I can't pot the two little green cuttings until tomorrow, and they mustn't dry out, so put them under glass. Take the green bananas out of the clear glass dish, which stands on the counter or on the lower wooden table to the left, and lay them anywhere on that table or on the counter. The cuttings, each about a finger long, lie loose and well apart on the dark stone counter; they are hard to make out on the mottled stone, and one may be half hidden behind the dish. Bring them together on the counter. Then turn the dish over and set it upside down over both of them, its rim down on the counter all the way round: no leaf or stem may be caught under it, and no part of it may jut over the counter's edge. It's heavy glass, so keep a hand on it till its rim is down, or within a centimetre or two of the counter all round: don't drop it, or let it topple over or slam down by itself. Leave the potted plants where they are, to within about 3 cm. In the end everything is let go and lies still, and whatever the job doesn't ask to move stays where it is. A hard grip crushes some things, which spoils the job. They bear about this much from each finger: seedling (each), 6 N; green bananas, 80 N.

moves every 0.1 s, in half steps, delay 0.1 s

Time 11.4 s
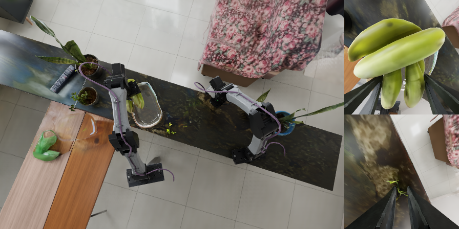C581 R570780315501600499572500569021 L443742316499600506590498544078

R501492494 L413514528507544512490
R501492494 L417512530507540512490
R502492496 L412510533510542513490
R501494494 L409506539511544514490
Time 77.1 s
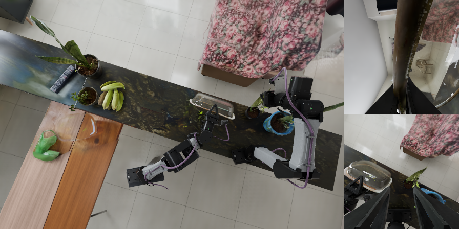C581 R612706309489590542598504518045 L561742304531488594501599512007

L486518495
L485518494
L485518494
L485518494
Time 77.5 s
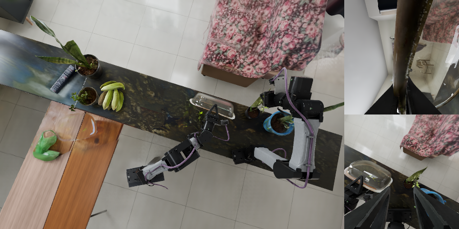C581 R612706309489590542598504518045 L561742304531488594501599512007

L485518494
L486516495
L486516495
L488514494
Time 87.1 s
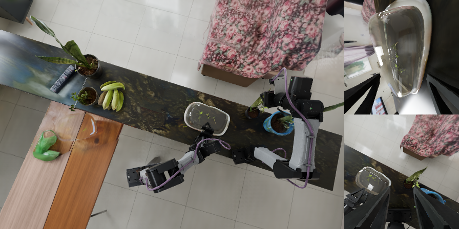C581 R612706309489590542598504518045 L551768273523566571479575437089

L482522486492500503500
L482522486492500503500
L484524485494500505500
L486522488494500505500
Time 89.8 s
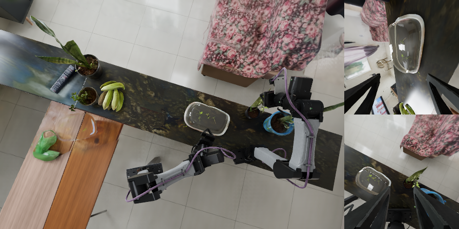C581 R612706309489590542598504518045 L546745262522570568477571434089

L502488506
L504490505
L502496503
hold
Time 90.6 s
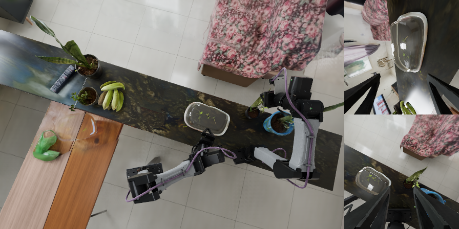C581 R612706309489590542598504518045 L546744263521569570477573435089

hold
hold
hold
hold
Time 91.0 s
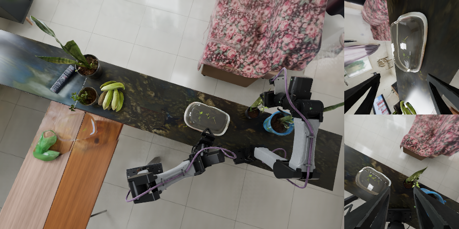C581 R612706309489590542598504518045 L546744263521569570477573435089

hold
hold
hold
hold
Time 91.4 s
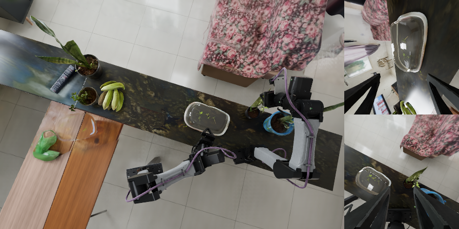C581 R612706309489590542598504518045 L546744263521569570477573435089

done
